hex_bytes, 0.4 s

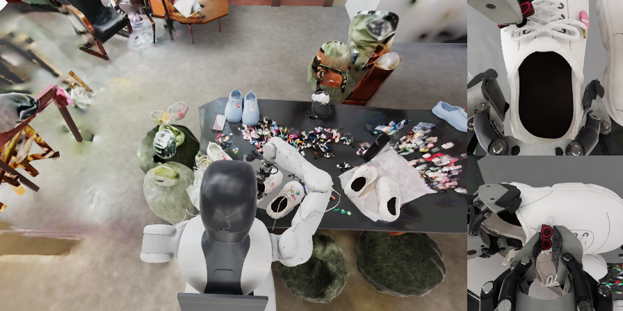R 170 1252 602, -14 97 -19, 65 24 72, 13. L 146 1303 542, 54 67 51, 69 0 -72, 99. Camera 1364, 0 86 51, 100 0 0

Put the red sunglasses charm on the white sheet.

8608037227FF80C802FFF80A8067FD80080080082F
